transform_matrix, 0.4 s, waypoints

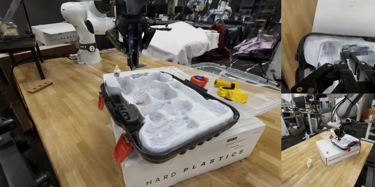R 479 -106 212, 1 1 -100, 95 -31 0, 10. Camera 196 -368 330, 67 55 -50, 64 -77 0
matrix: 0.314 0.949 0.006 0.479 0.949 -0.314 0.006 -0.106 0.007 0.004 -1.000 0.212; gripper: 0.010

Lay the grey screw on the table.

matrix: 0.326 0.945 0.000 0.478 0.945 -0.326 -0.002 -0.107 -0.002 0.001 -1.000 0.221; gripper: 0.000
